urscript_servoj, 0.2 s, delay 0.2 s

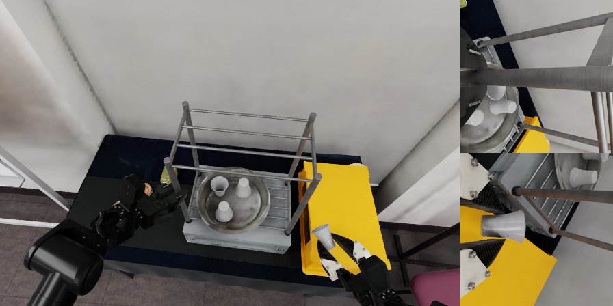R joints -28 -85 85 -117 -54 -4 -22, 440 -279 201, 74 27 -62, 48 -85 20, 44. L joints 13 33 0 -126 25 45 -17, 493 192 349, 74 -47 -47, -53 -85 0, 18. Camera 152 3 1051, 57 7 -82, 12 -99 0
servoj([-0.4809, -1.4763, 1.4853, -2.0491, -0.9439, -0.0753, -0.3801]) # right
rq_move(121) # right
servoj([0.2204, 0.5693, 0.0026, -2.1967, 0.4395, 0.7865, -0.3050]) # left
rq_move(199) # left

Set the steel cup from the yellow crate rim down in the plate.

servoj([-0.5390, -1.4826, 1.4966, -2.1361, -0.2368, 0.3118, -0.3135]) # right
rq_move(255) # right
rq_move(255) # left
